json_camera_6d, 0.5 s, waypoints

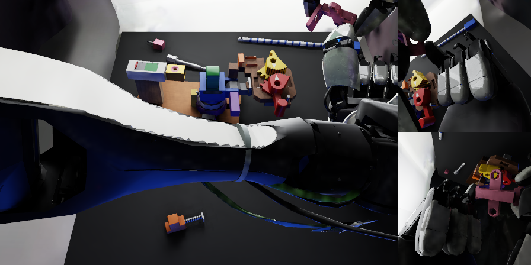R 191 -161 459, -37 85 37, 69 52 -50, 56, tips 39 112 69, 42 31 76, 23 74 4, 38 72 -10, 49 71 -26. L 196 -128 448, -43 -80 42, 50 17 85, 18, tips 34 -94 73, 34 -48 74, 17 -76 7, 31 -76 -4, 42 -80 -24. Camera 463, -3 -56 -83
{"right": {"position": [0.191, -0.161, 0.459], "rotation": [0.618, -0.066, 0.784, 0.693, 0.517, -0.502], "gripper": 0.056, "thumb": [0.039, 0.112, 0.069], "index": [0.042, 0.031, 0.076], "middle": [0.023, 0.074, 0.004], "ring": [0.038, 0.072, -0.010], "little": [0.049, 0.071, -0.026]}, "left": {"position": [0.196, -0.128, 0.448], "rotation": [0.747, -0.577, -0.331, 0.504, 0.167, 0.847], "gripper": 0.018, "thumb": [0.034, -0.094, 0.073], "index": [0.034, -0.048, 0.074], "middle": [0.017, -0.076, 0.007], "ring": [0.031, -0.076, -0.004], "little": [0.042, -0.080, -0.024]}}

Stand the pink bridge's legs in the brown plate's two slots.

{"right": {"position": [0.190, -0.161, 0.459], "rotation": [0.617, -0.070, 0.784, 0.695, 0.516, -0.501], "gripper": 0.012, "thumb": [0.039, 0.112, 0.069], "index": [0.042, 0.031, 0.076], "middle": [0.023, 0.074, 0.005], "ring": [0.038, 0.072, -0.009], "little": [0.049, 0.071, -0.026]}, "left": {"position": [0.200, -0.121, 0.443], "rotation": [0.746, -0.578, -0.331, 0.505, 0.167, 0.847], "gripper": 0.034, "thumb": [0.034, -0.098, 0.074], "index": [0.034, -0.046, 0.075], "middle": [0.017, -0.076, 0.007], "ring": [0.031, -0.076, -0.004], "little": [0.042, -0.080, -0.024]}}
